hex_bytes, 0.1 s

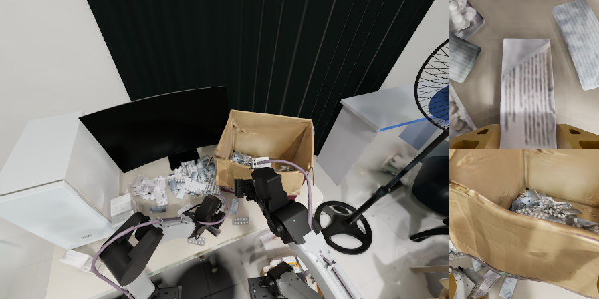R 89 551 374, -12 52 85, 99 2 12, 94. L -53 847 393, 29 78 55, 88 0 -47, 35. Camera 875, -2 73 68, 100 2 0

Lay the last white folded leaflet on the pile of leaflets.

80080080080080080000083870A7878AE7F5735B13
